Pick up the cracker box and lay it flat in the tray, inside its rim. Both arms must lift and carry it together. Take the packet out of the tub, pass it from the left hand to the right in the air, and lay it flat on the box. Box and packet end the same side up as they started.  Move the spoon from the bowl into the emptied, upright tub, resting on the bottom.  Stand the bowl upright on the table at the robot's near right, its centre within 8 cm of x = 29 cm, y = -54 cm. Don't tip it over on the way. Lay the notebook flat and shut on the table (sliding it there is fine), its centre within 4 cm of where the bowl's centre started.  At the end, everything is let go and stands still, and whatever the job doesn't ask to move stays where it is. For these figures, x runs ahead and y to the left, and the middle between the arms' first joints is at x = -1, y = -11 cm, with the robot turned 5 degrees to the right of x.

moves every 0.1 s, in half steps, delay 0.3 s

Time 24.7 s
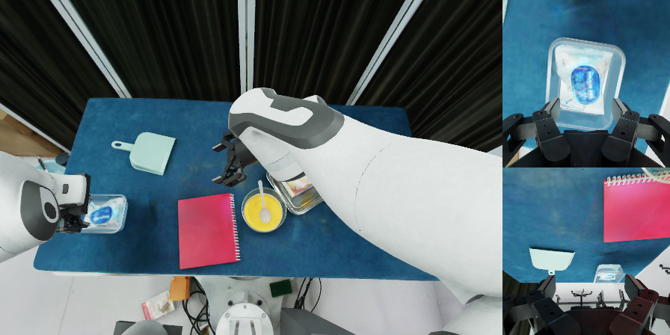C568 R481668319430571495505498400085e555550235 L394689291500600501514501401063e431542221

R506494492 L490514527
R503496497 L492510527
L492510525
R499504504 L493512522
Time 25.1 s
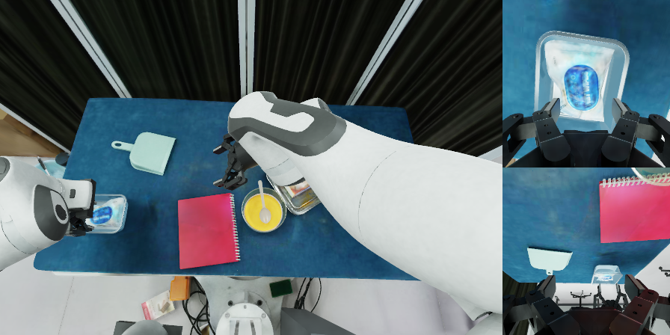C568 R482667316431572495506499400085e555549233 L393695290500600500513500401063e429544228

R499504504 L495512520
R497504505 L497512513
R497504503 L498510509
R497504503 L500506502
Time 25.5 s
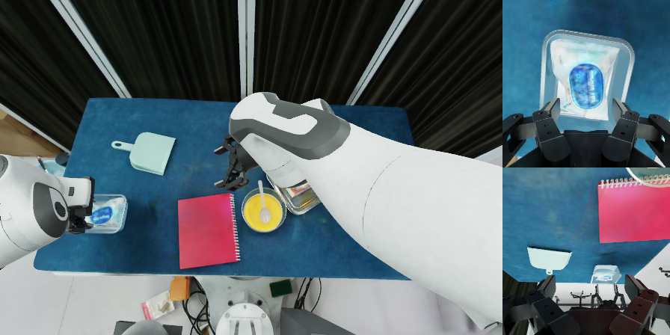C568 R483666316431572496506500400085e556548232 L392695292500600501513501401063e429544229

R497504503
R497504503 L500496498
R497504503 L500494498
R497504503 L500494498
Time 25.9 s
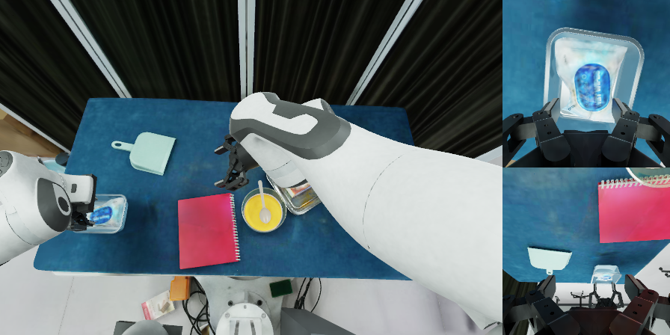C568 R483666316431572496506500400085e556549232 L392697293500600499513499401063e428545233

R497504503 L501494498
R497504503 L501494498
R497502505 L501494498
R497500505 L501494498
R497498505 L501494498
R497498505 L501494498
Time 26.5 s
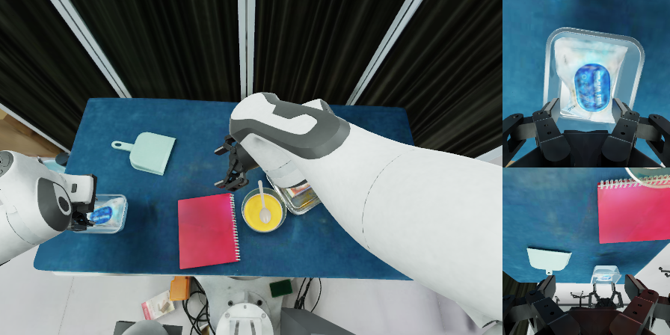C568 R483667316431572495506500400085e556549232 L392697293500600499513499401063e428546233

R497498505 L501494498
L501494498
L501494496
L501496496
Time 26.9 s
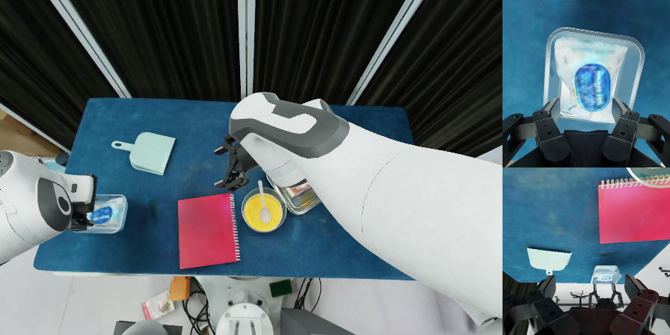C568 R482667316431572496506500400085e555549232 L392697294500600499513499401063e428546233

L502498493
L501500494
L501502496
L499502496
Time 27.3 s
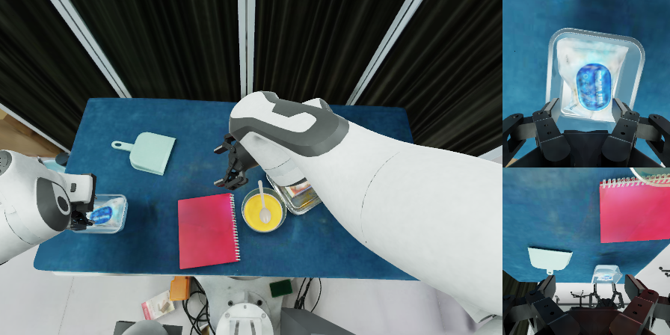C568 R482667317430572496506500400085e555549233 L392697294500600500513500401063e428545232

L500510498
L500520498500496500500
L500528498
L498532500
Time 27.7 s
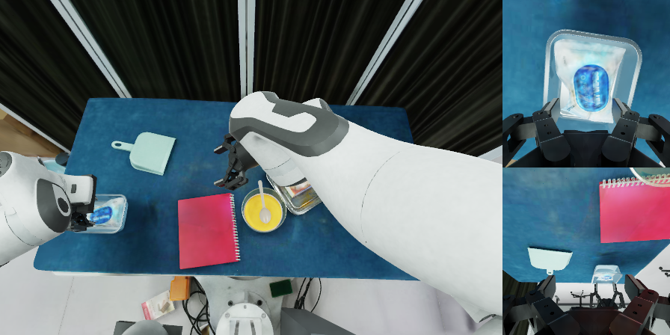C568 R482667317430572496506500400085e555549233 L393697293500600500513500401063e428545232

L497532503
L496536507
L496540509
L496540509
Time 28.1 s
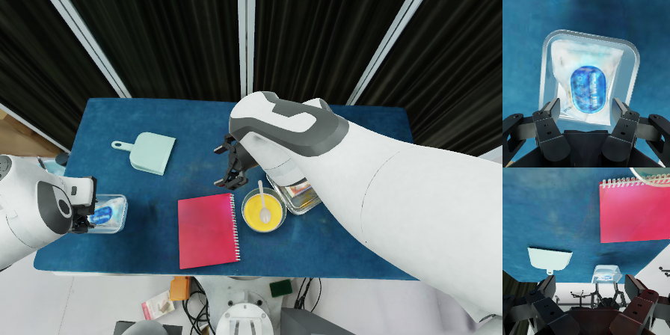C568 R482667317430572496506500400085e555549233 L393697292501600500515500401063e428545232

L496540509
L496536509499502502480
L495532512499502502480
L495528512499502502481
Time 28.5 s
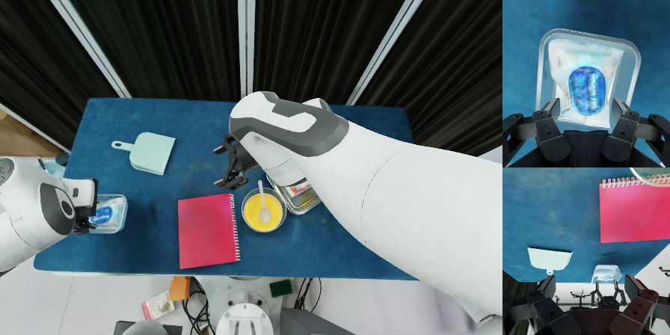C568 R482667317430572496506500400085e555549233 L393699292501600501515500401063e428546233

L495526512499500502495
L495526514498510500500
L495526514498518500500
L495524514498524500500
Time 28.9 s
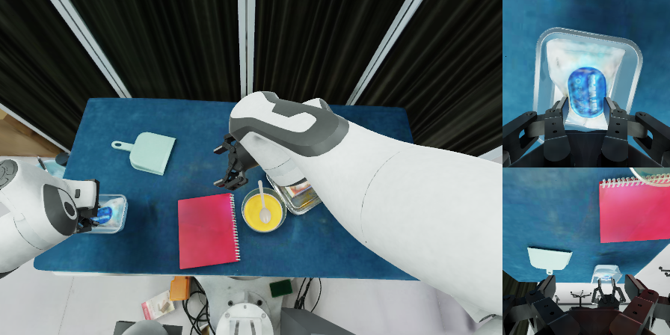C568 R482667316430572495506500400085e555549233 L393700291500600500515500401044e428546235

L493524514498526500500
L495522514498518500500
L495522512498512500500
L495522512498506500500
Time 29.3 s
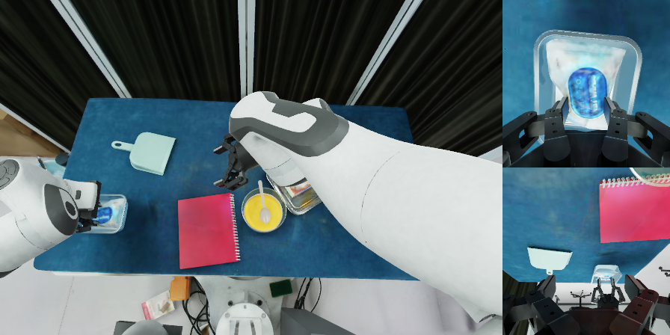C568 R482667316430572495506500400085e555549233 L393701292500600501507501400044e427547235

L494522510
L494522510
L494522510
L494520510
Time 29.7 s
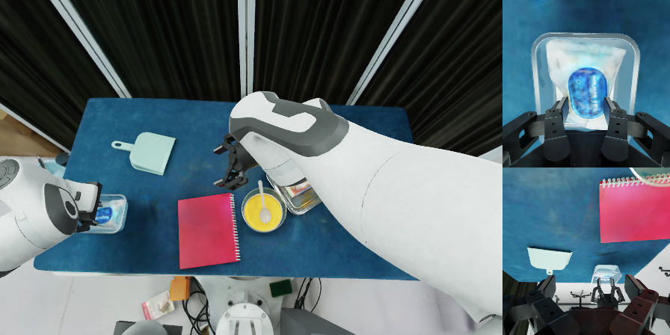C568 R482667316430572495506500400085e555549233 L393701292500600501501501400044e427547236

L496518507
L495516505
L497514505
L497512503
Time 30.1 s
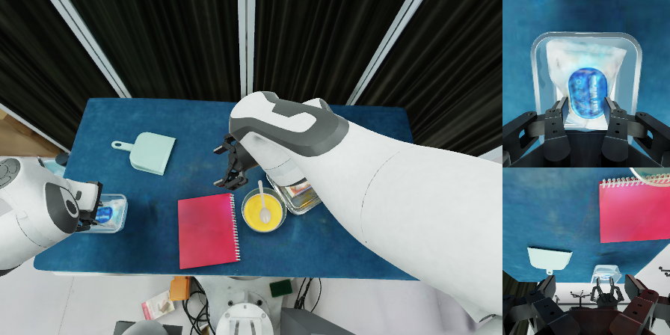C568 R482667316430572495506500400085e555549233 L393702293501600501500501400044e427547237

L497512503
L495510503499502502520
L494506501499502502520
L494510501499502502518
L496512499498502500507
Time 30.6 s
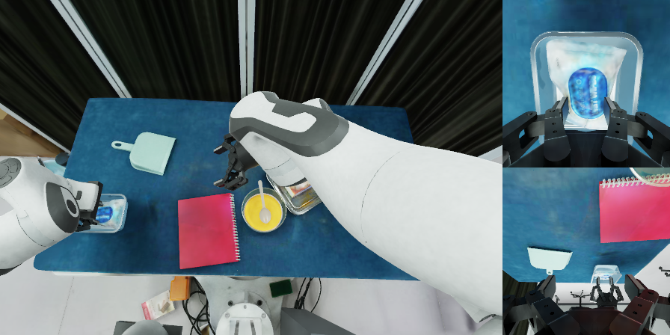C568 R482667316430572495506500400085e555549233 L393702293501600501500501400044e427548237

L496512501
L495510503
L495510503500502502494
L497512503500502502494
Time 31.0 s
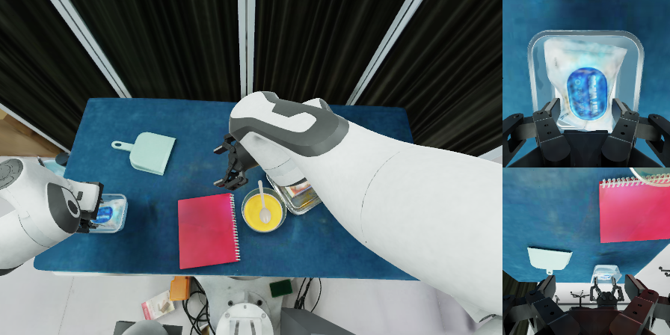C568 R482667316430572495506500400085e555549233 L393703293500600500500500400063e426548238

L497512503500502500495
L499510502
L499508502500500500479
L499506502500500500479
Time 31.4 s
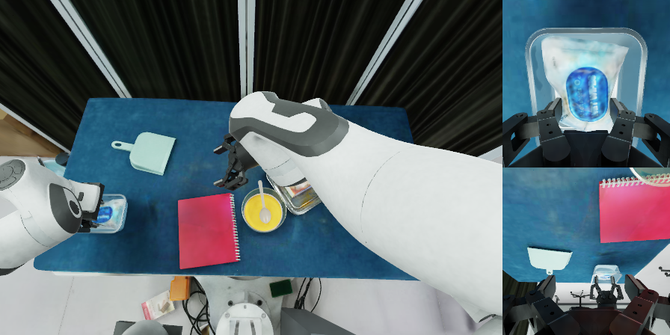C568 R482667316430572495506500400085e555549233 L392704293500600500499500400057e426549239

L499504502500500500479
L500506500500500500485
L500506500500498500485
L500506500498498500485
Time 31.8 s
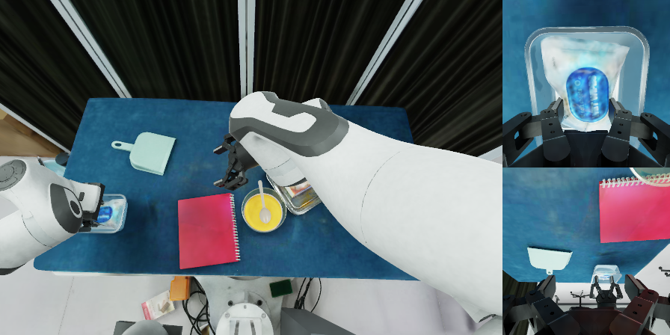C568 R482667316430572495506500400085e555549233 L392705293500600500499500400052e425549240

L500506500
L500504500
L500504500
L500504500
L500504500
L500504500
L500504500
L500504500
L500504500
L500504500
L500504500
L500504500
L500500500
L500496498
L501490498
L503484495
L504474493
L504466491
L506452490
L506438490
L508416492
L513398493
L530378497
L548364501
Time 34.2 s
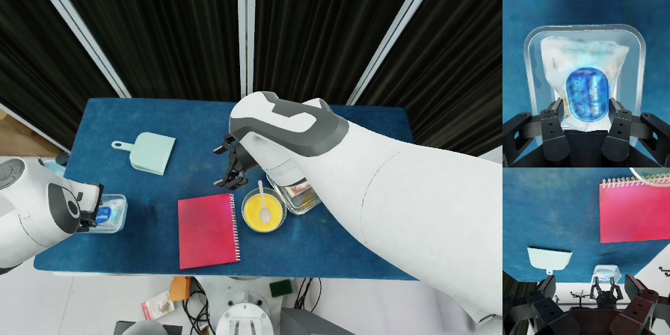C568 R482667316430572495506500400085e555549233 L392703293500600499498499400052e426548238

L591376509
L627394514
L659426518
L676452519
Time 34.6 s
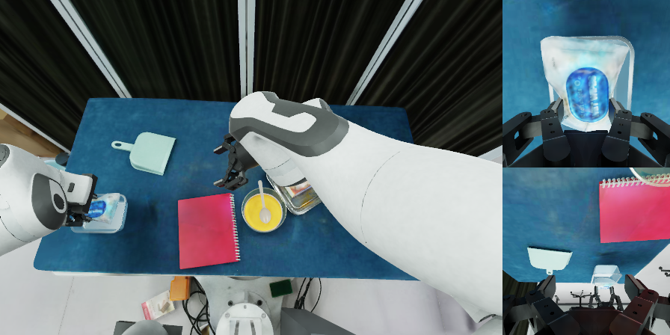C568 R482667316430572495506500400085e555549233 L394691295500600499498499400052e430544228

L677468518
L674472519
L670472522
L665470525
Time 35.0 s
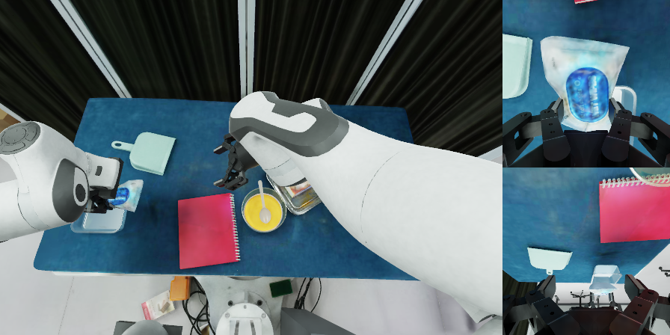C568 R482667316430572495506500400085e555549233 L416682302500600500497500400052e436541219

L658466531
L652464533498494500490
L636466532498494500490
L621470530496494501490
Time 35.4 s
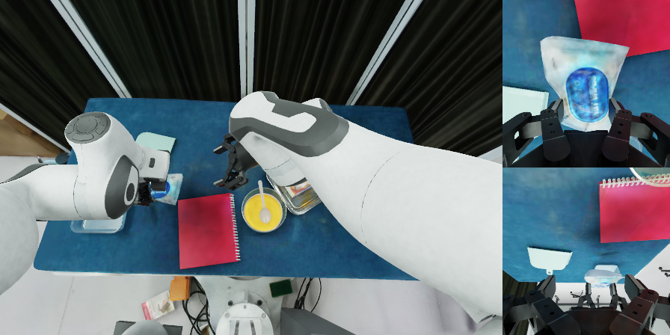C568 R482667316430572495506500400085e555549233 L442681307500600501496501400052e441541219

L595472524496492501490
L575474519496492501490
L550478512496492501490
L534480506496494501490
